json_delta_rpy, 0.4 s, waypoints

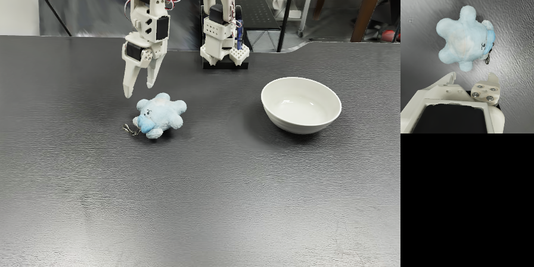R 178 -159 66, 11 -10 -99, 78 -60 15, 44. Camera 674 -71 416, -73 2 -68, 1 100 2

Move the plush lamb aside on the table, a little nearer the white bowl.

{"arm": {"position": {"x": 1.8, "y": 0.8, "z": -36.7}, "rotation": {"roll": 1.2, "pitch": 1.3, "yaw": 0.0}, "grip": 0.37}}
